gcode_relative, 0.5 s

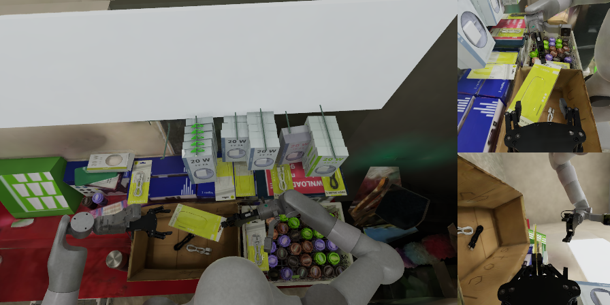R 293 36 283, -23 96 -13, 8 16 98, 1. L 293 233 366, 12 -86 -49, -99 -14 0, 69. Camera 71 11 1237, 49 -1 -87, -5 -100 -2

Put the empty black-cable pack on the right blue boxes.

T1 G91 G1 X40.7 Y45.2 Z-1.8 A0.3 B0.7 C-14.9 S0.0
T2 G91 G1 X0.0 Y0.0 Z0.0 A0.0 B0.0 C0.0 S70.5
